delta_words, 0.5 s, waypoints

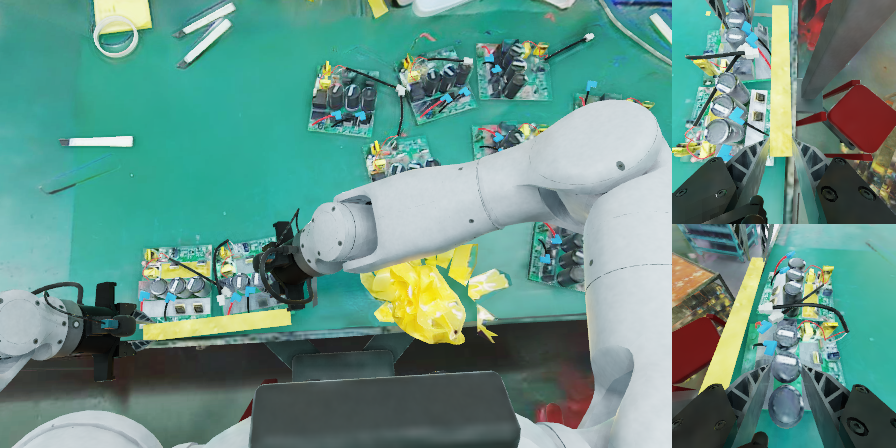R -125 855 134, -60 79 -11, -18 0 98, 30. L -307 844 45, 42 91 4, 11 -1 -99, 26. Camera 898, 0 97 26, 100 0 0

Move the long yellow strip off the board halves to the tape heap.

R right 0 close 30 L left 1 up 69 away 13 cw 9 close 5
